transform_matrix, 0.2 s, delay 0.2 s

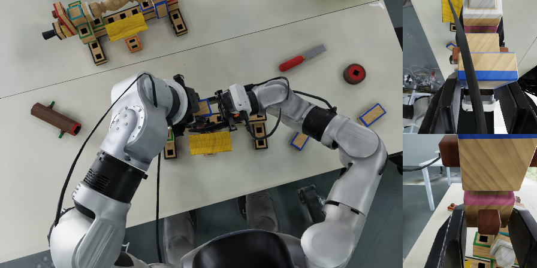R 283 21 191, -6 100 4, 100 6 1, 31. L 283 9 265, 3 -46 -89, 100 6 0, 31. Camera 146 32 834, 16 -4 -99, -22 -98 0
right matrix: -0.010 0.998 -0.063 0.283 -0.040 0.063 0.997 0.021 0.999 0.012 0.040 0.191; gripper: 0.031
left matrix: -0.054 0.998 0.026 0.283 0.886 0.060 -0.459 0.009 -0.460 -0.002 -0.888 0.265; gripper: 0.031

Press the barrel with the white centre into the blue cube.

right matrix: -0.018 0.998 -0.056 0.284 -0.060 0.055 0.997 0.019 0.998 0.021 0.059 0.204; gripper: 0.000
left matrix: -0.054 0.998 0.024 0.283 0.888 0.059 -0.456 0.009 -0.457 -0.003 -0.890 0.264; gripper: 0.000
